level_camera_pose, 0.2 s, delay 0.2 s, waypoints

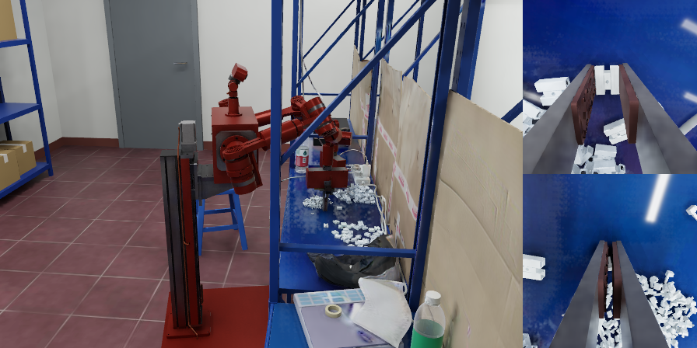R 261 791 1761, -1 100 0, -100 -1 -8, 3. L 311 791 1943, 0 100 -1, -33 1 94, 17. Base. Camera 804, 0 34 94, 100 0 0
R565698690499600500400499492003 L578698736500600499467501594017 B500500500

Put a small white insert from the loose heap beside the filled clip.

R564694688500600500403500478000 L576693734500600499452500588001
